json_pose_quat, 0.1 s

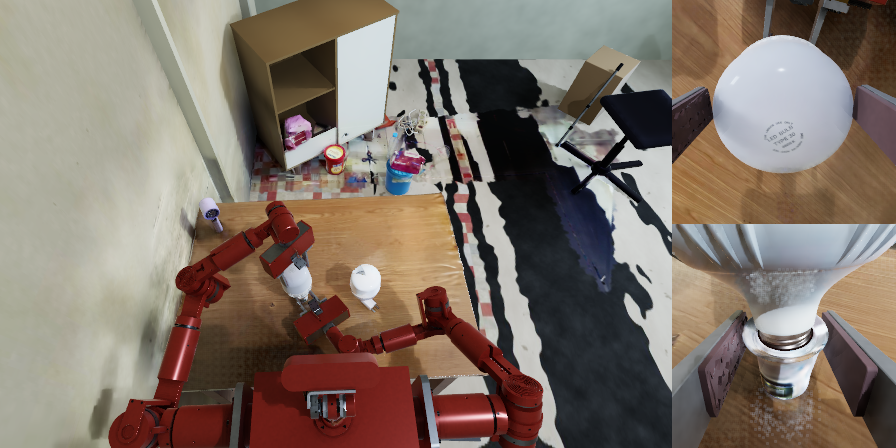R 426 99 40, 81 51 -29, 54 -84 -1, 42. L 434 105 180, -9 -6 -99, -72 69 2, 85. Camera -93 -12 1263, 54 -1 -84, -4 -100 -1
{"right": {"position": [0.426, 0.099, 0.040], "rotation": [0.169, -0.773, -0.222, -0.570], "gripper": 0.042}, "left": {"position": [0.434, 0.105, 0.180], "rotation": [0.054, 0.391, -0.919, 0.011], "gripper": 0.085}}

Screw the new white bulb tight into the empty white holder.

{"right": {"position": [0.425, 0.099, 0.040], "rotation": [0.168, -0.772, -0.224, -0.570], "gripper": 0.020}, "left": {"position": [0.433, 0.108, 0.179], "rotation": [0.049, 0.277, -0.959, 0.024], "gripper": 0.070}}
